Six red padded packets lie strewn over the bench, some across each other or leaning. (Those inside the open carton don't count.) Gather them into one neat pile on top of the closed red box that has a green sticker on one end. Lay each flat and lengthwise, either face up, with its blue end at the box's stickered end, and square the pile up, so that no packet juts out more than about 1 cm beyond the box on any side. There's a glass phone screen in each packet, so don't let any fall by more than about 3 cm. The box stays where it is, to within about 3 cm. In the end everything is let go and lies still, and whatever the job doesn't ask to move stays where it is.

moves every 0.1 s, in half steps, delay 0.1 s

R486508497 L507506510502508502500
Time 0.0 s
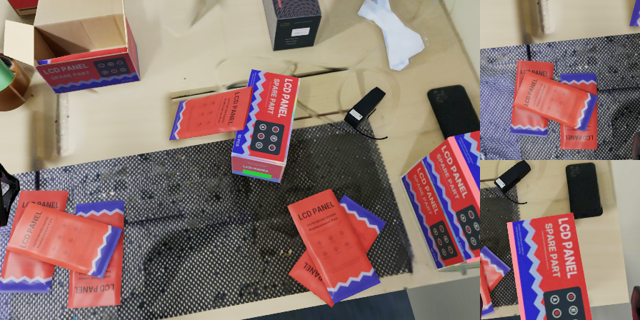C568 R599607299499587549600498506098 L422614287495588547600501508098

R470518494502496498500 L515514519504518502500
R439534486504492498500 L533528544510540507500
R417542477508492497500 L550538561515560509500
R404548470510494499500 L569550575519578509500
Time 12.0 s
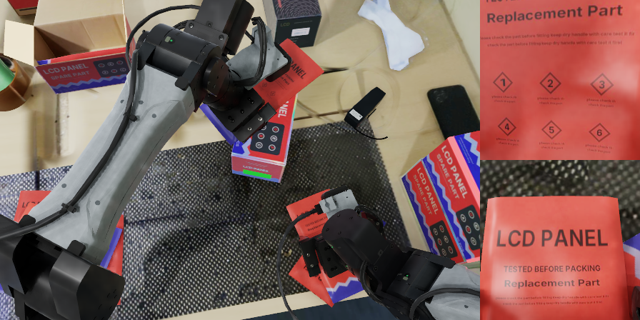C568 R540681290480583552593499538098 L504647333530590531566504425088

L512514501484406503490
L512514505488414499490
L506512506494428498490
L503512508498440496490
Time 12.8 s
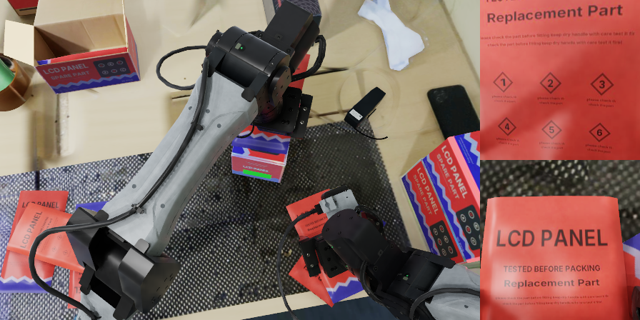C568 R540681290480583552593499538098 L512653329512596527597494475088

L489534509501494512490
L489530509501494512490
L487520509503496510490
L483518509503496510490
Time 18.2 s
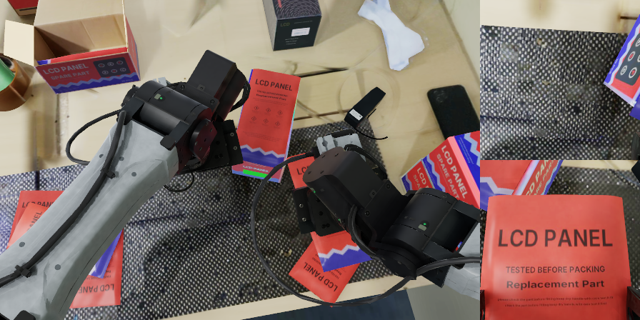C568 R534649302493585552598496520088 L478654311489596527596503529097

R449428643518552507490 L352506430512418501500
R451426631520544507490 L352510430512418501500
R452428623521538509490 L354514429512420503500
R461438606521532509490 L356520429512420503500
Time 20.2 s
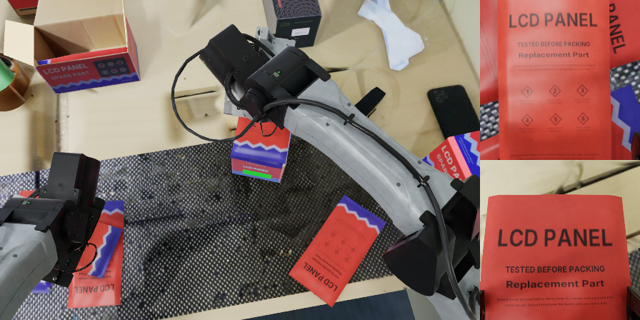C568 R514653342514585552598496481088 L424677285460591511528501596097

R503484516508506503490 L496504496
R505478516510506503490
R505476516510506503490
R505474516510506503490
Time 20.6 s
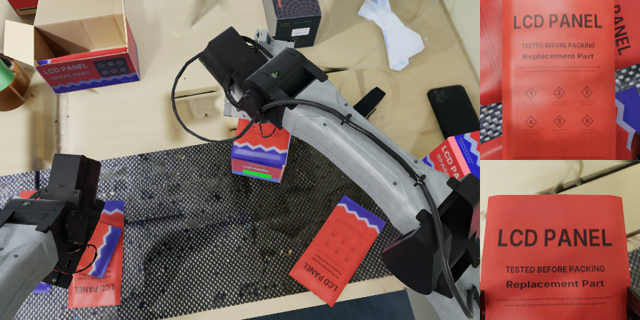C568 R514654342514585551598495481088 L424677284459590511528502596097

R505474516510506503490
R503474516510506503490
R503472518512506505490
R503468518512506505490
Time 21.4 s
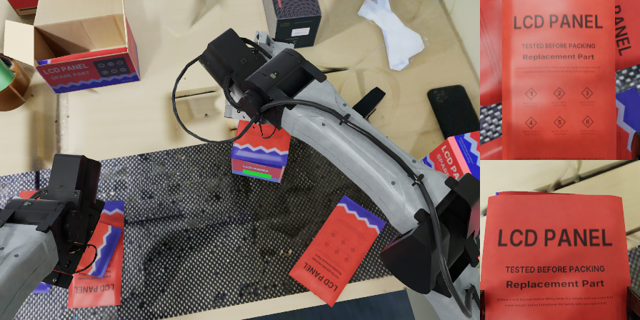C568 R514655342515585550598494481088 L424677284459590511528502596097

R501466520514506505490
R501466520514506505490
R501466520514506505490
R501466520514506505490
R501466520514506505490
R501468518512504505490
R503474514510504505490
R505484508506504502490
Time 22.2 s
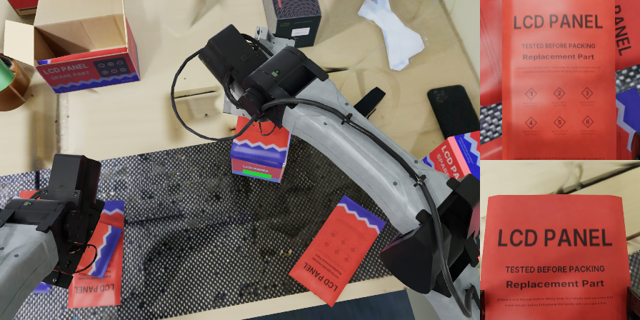C568 R514653343514584552598496480088 L424678284459590511528502596097

R506484506
R504486504
R504486504
R504486502
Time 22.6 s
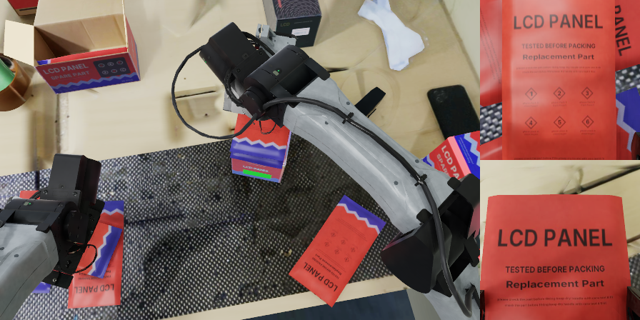C568 R514652344514584553598497479088 L424678284459590511528502596097

R504488502
R504488502
R506496504 L502506500
R508502505500502498490 L504512500
R510510505 L506516500498498500500
R512518503498502494490 L506518500
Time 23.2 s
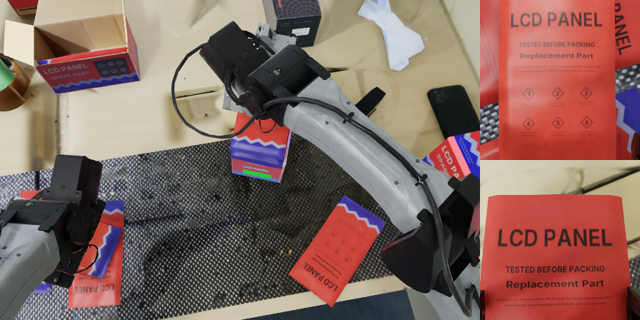C568 R514652344513584553598498479088 L424679284459590511528502596097

R512524503497502492490 L506516502
R512532501495500492490 L504516500
R510528501494500494514 L502514498
R508518501496500494511 L502514498
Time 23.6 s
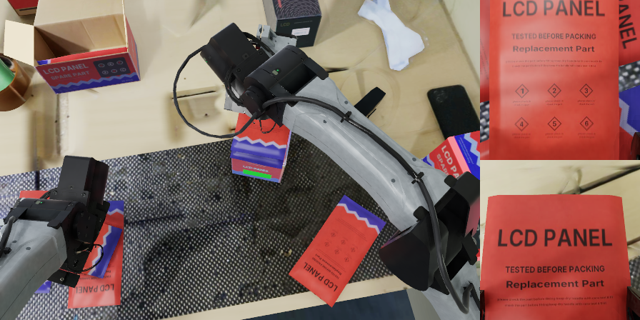C568 R514654345515584553597497478088 L425682285459590510527502596097

R506514498498500496508 L502514500
R506514498 L500514500
R506496498500500498500 L500514498
R508478495502500498500 L500512500
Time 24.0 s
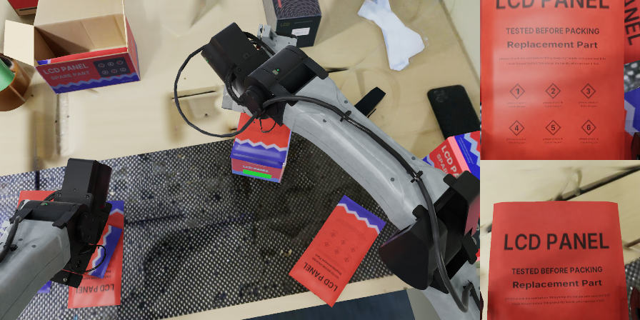C568 R514655345515584553597497478097 L425684285459590510527502596097

R509444489504492502500 L500508500
R511410481506484504500
R516406463506468504500
R517410451506454506500
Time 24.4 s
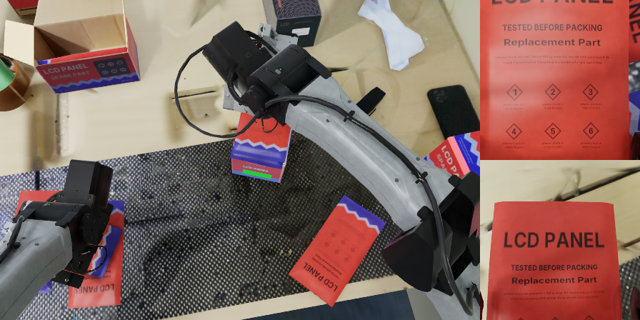C568 R515652344513583554598497480097 L425685285459591510527502596097

R520436431500434502500
R521464419496420498500
R520492405492408493500
R517502399492400493500
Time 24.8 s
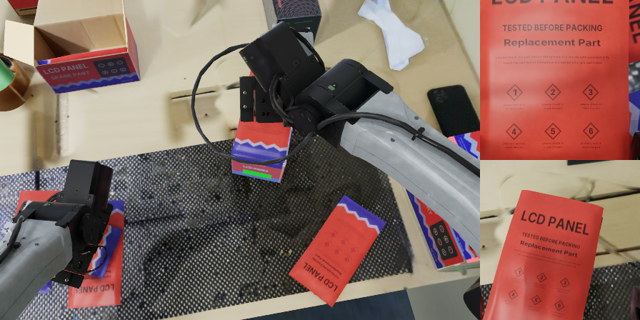C568 R519643337494582558600502508097 L425685285458590510527502596097

R513506395494394494500
R509508392496390496500
R507510390496388498500
R505512388498386500500
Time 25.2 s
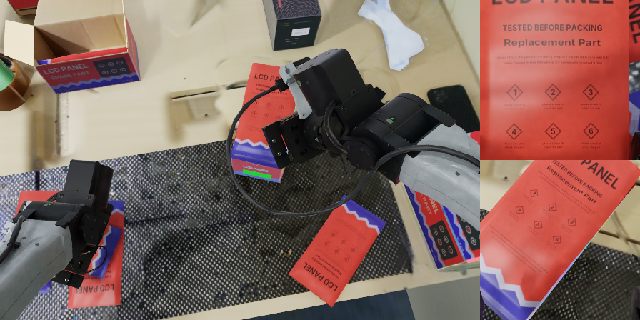C568 R524646324473585546586499551097 L425685285458590510527502596097

R505512388500386504500
R505512386500384506500
R508512382500384506500
R506512382501384508500
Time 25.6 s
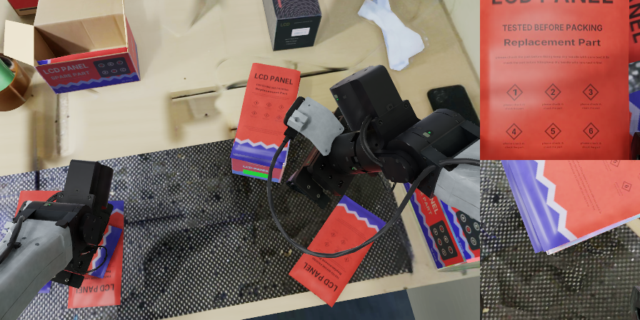C568 R528651310458587524550501586097 L425685285458590510527502596097

R505512384503386510500
R509510386505386512500
R511512388505388514500
R513518393505388516500
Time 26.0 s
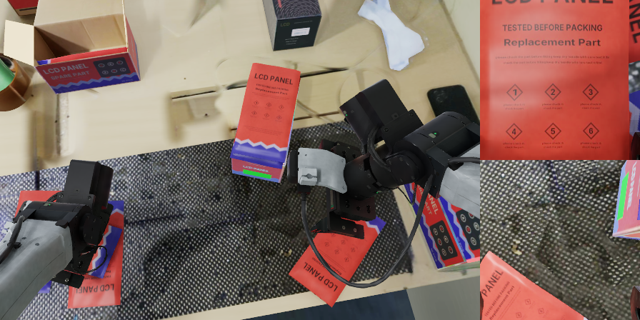C568 R530655295454589496500505600097 L425685285458590510527502596097

R515528395503390516500
R515538395501390516500
R517554399499396516500
R516562401497398516500
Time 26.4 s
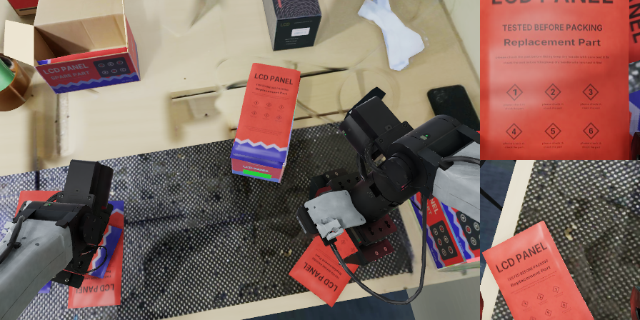C568 R534659282460588475452504588097 L425685285458590510527502596097

R513572429495426518500
R509578456493452520500
R504564472491474517500
R502546474489484513500
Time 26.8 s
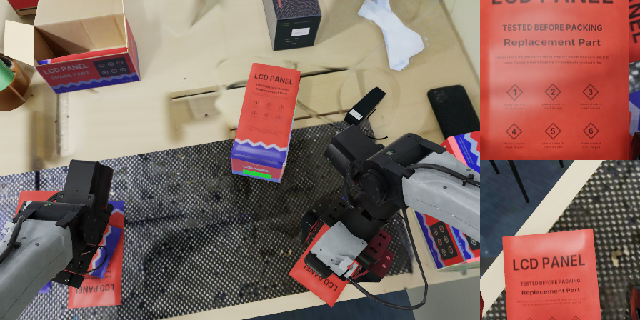C568 R536671275468587462425501566097 L425685285458590510527502596097

R499520478491492511500
R500508476491496509500
R500502476489496509500
R500502476490498507500
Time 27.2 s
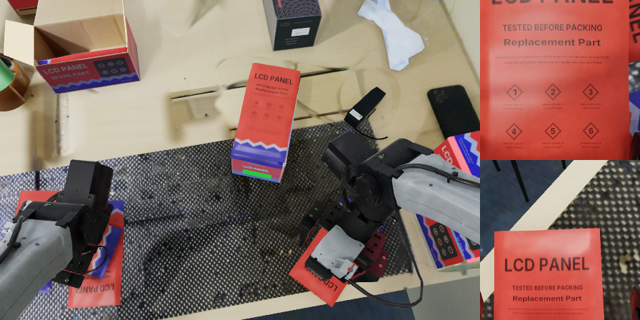C568 R536675275467586461422499563097 L425685285458590510527502596097

R499502478490498507500
R500502476490498507500
R499502478490498507500
R499502478490498507500
R500502476490498505500
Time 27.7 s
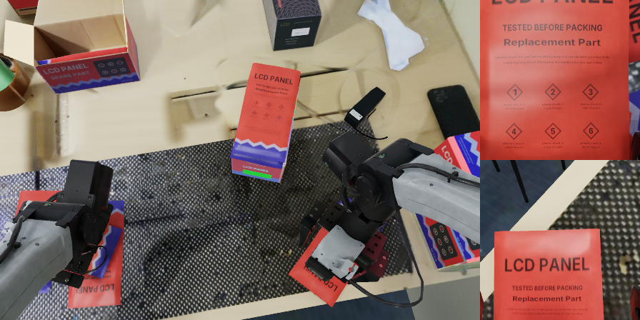C568 R536675275467586460422499563097 L425685285458590510527502596097

R500502476490498505500
R500502476490498505500
R500502476492498505500
R500502476492498505500
R500502476490498505500
R499502478490498505500
R499502478492498505500
R499500478492498505500
R500500476492498505500
R499500478492498505500
R499500478492498505500
R499500478492498505500
R499500478492498505500
R499500478492498505500
R499500480492498505500
R497498486494498506500
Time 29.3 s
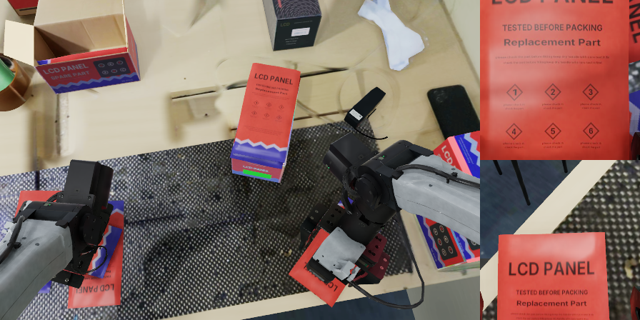C568 R536675274466585459422500563097 L425685285458590510527502596097

R499498492
R499498492
R500500494
R502500494
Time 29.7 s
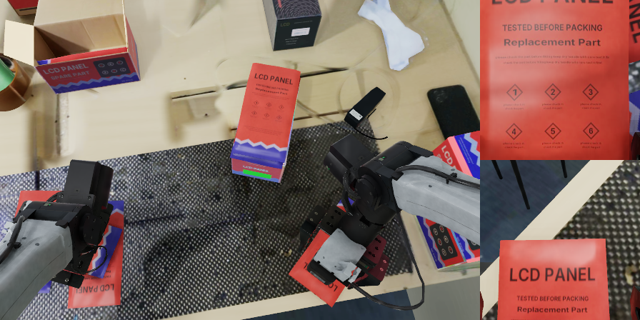C568 R536675273465583458422499562097 L425685285458590510527502596097

R502500494
R504508494 L500500500500498500471
R506514494 L500500500500498500471
R508520497496502500500 L500500500500498498480
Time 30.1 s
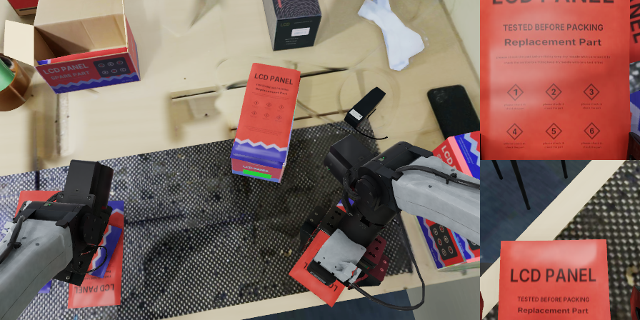C568 R536676273465583457422499562097 L425686285458590510527502596089

R508524499 L500500500500498498482
R508526499 L501486512508498499483
R506524496 L502472524514500497483
R506522496 L523440542516510497490
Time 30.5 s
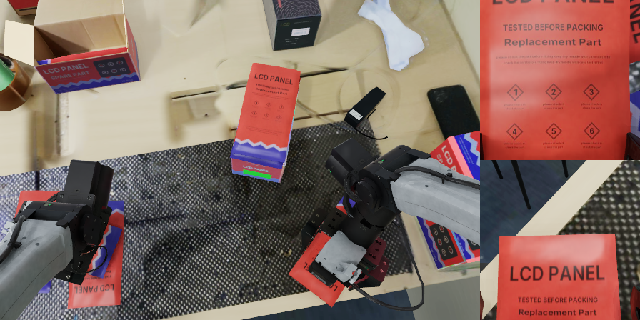C568 R537679273465583457422499563097 L425686285458590510527502596087

R504520496 L546408557518520497490
R502520498 L583390579518540495490
R502518498 L607390589516554495490
R502518498 L623404586510564495490
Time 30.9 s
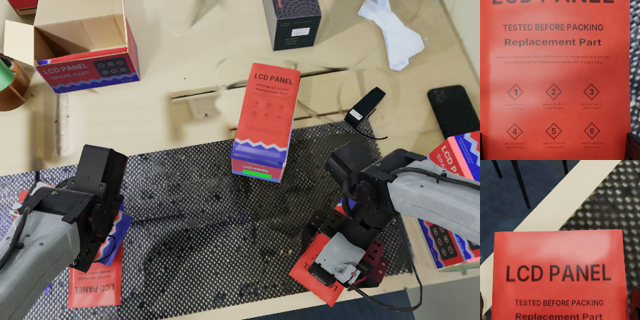C568 R537682273465583457422499563097 L434676292461590519539498592087

R500516498 L629414584504568494490
R500512498 L631428581498572496490
R502508496 L633436577496574498490
R502506496 L635436575498576498490
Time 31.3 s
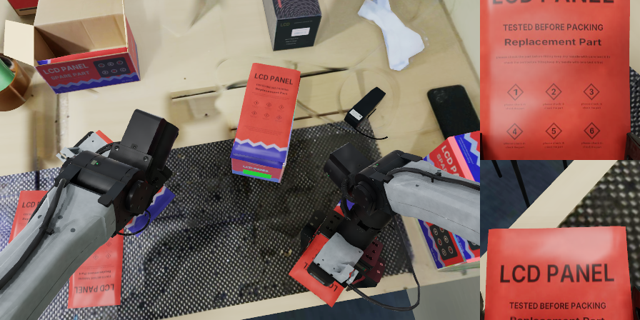C568 R537683273465583457422499562097 L454664304471590532568496573087

R502506496 L638434573498578500490
R502504496 L638432573498578500490
R502504496 L638432573498580500490
R502506496 L634436571498578500490
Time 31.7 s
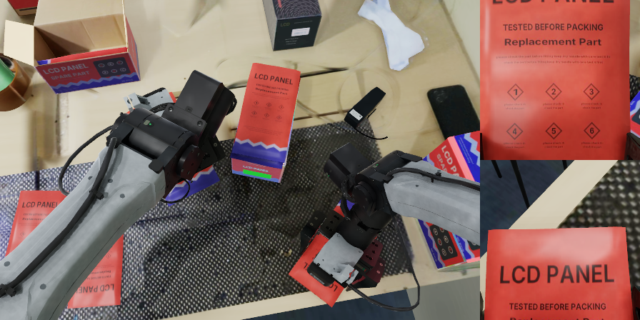C568 R537683273464583457422499563097 L476655316483591539590498543087

R502506496 L630440564498576498490
R502506496 L613450553500566498490
R502504496 L595460542500558498490
R502504496 L576468533502548498490
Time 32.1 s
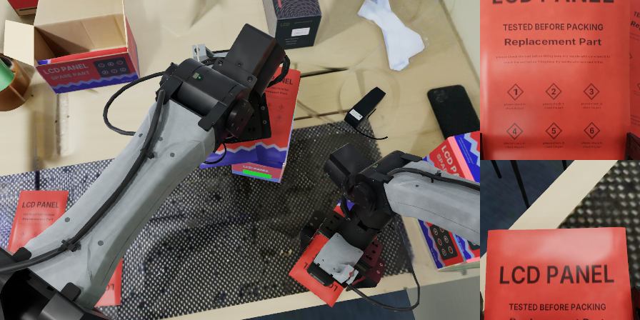C568 R537683273464583457422499563097 L495649326496591541599499511087

R504504498 L568472528504542496490
R504504498 L562478526506538494490
R502504498 L563482524508536493490
R502504498 L553496517506530494490
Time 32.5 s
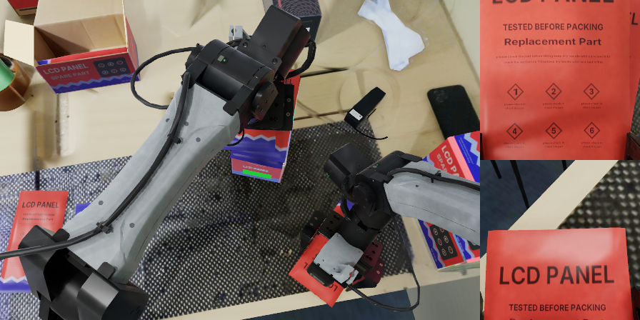C568 R537683273464583457422499563097 L504647331503591542600500493087

R504504498 L547508515504524496490
R504504498 L533518510502518498490
R502504498 L526522508500512498490
R502504498 L518520501498508500490
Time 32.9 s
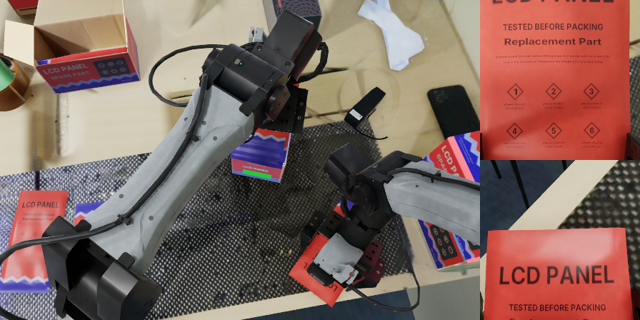C568 R537683273464583457422499563097 L510651333507590543599500484087

R504504498 L512528497496506502490
R502504498 L510528497496506502490
R502504498 L508522499498506502490
R502504498 L506510498
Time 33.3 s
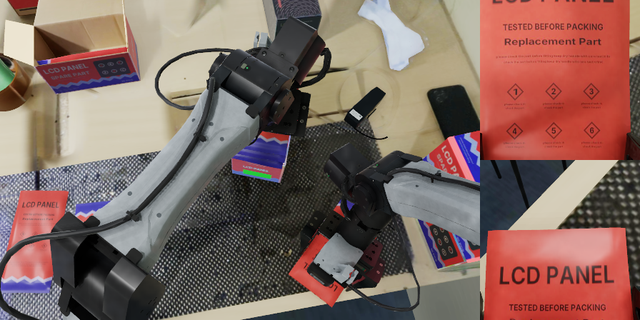C568 R537683273464583457422499563097 L511654333506591542599501483087

R504504498 L506504500
R502504498 L506502500
R502504498 L506500500
R502504498 L506500500
R504504498 L506500500
R504504498 L506500500
R502504498 L504500500
R502504498 L504500500
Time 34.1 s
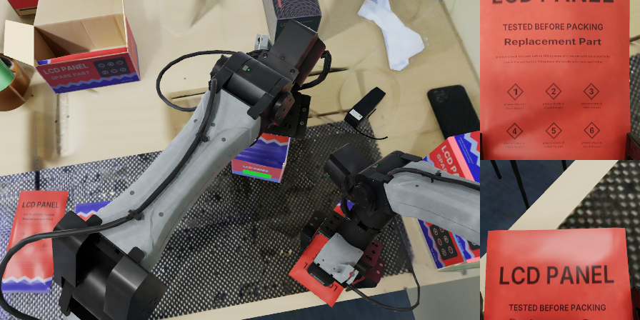C568 R537683273464583457422499563097 L511655333506591541598501482087

R504504498
R504504498
R502504498
R504504498
R504504498
R502504498
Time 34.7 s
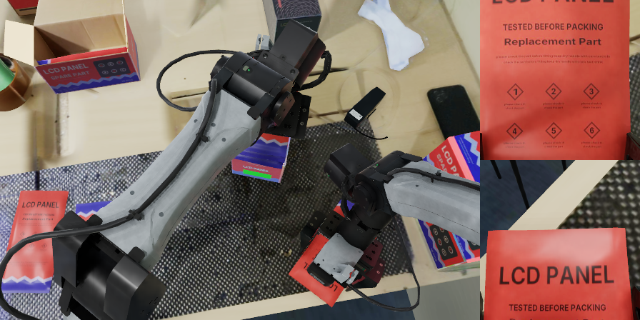C568 R537683273464583457422499563097 L511655333506591542598502481086

R502504498
R502504498
R502504498
R504504498
R504504498
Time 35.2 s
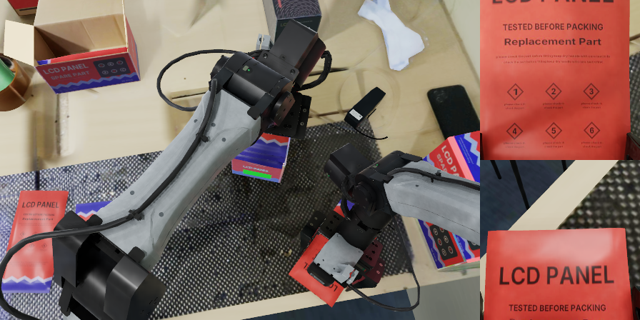C568 R537683273464582456422499563097 L511655333507591542598502481086

R504504498
R504504498
R504504498
R504504498
R504504498
R504504498498500496471 L500506500498498500490
R504504498498500496471 L500512502
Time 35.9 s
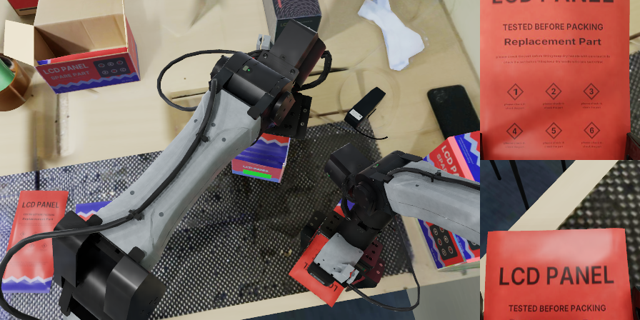C568 R537683273463582456422499563093 L511655333507591541598501480086

R504504498498500496480 L500516502496496502490
R504504498500500496480 L500518502
R497490512506500500481 L500518502
R489478521512500503490 L500510502498496500490
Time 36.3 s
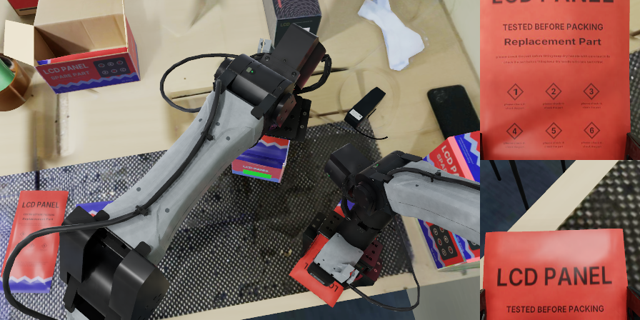C568 R537683273463582456422499563088 L512658333506592540598502480086

R488432529512508505490 L500508500498496500514
R486388537514516505490 L500508500498496500513
R480354559516544507490 L500506500498496500509
R473340580519568509490 L500504500
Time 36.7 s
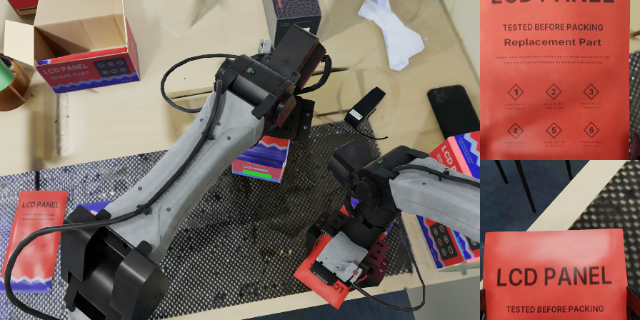C568 R538677273464583457425501566088 L512659333506592539598502480097

R479362577509588509490 L500486500502498498500
R482384569499596508490 L500468500504498496500
R482402565495602510490 L488428493507496492500
R484412563493604510490 L477390486509496491500
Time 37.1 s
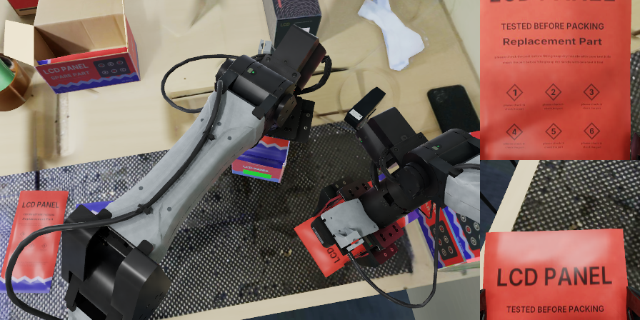C568 R537661285450585481456495590088 L511659333505592539598503480097

R486420559491604509490 L442384466509492489500
R492428560487606509490 L413382448511490487500
R490432567487608509490 L378410430507486488500
R487432571489608509490 L362448427501484490500
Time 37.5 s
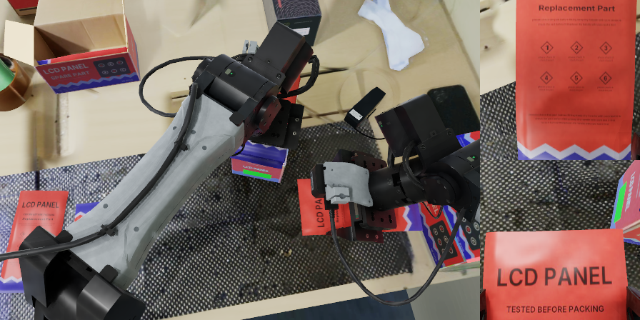C568 R535653296444583508506495600088 L503650325506592538598501482097

R481430579493608510490 L361488423494486494500
R472418588499608512490 L367506419492490495500
R465406608507608514490 L373508418492492493500
R462410618507610514490 L375504418494492494500
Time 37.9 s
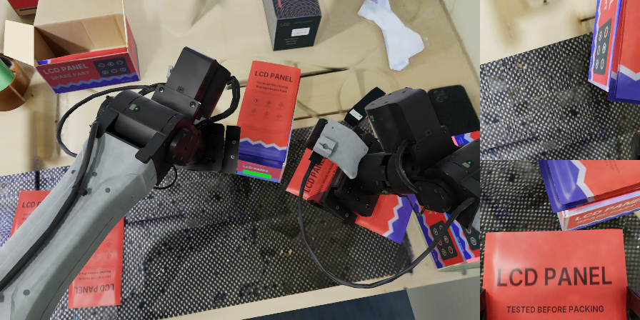C568 R533648307455584530554499584088 L480650313504594535600499491097

R462418624507610512490 L375502418496492494500
R460416626511610513490 L377506418496494494500
R462418622513606513490 L377514418496494494500
R464418616517602513490 L381520420496496494500
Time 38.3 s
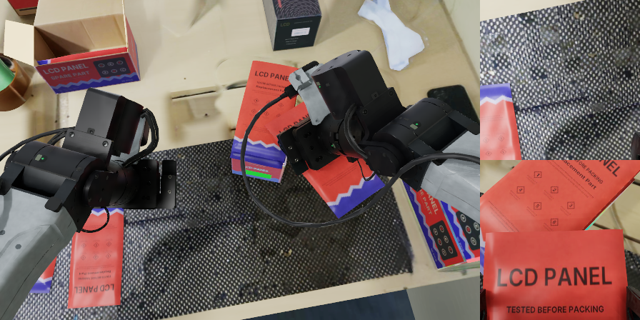C568 R526643324475584548588498548088 L458654299503595530600497499097

R471422602519590513490 L387534421496496496500
R474426589521580513490 L393544423498498498500
R479432571523566516490 L420566437498500502500
R478436561527554516490 L443584452498502504500
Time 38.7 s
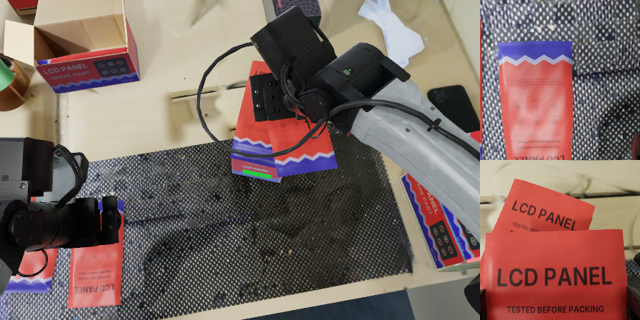C568 R521640339499584554600496508088 L438662287502596527600496507097

R481442547527546516490 L478584471498504506500
R481448541527540518490 L497578482497502508500
R484454531523532516490 L503556490497500508500
R488458523521524513490 L503546488493496508500
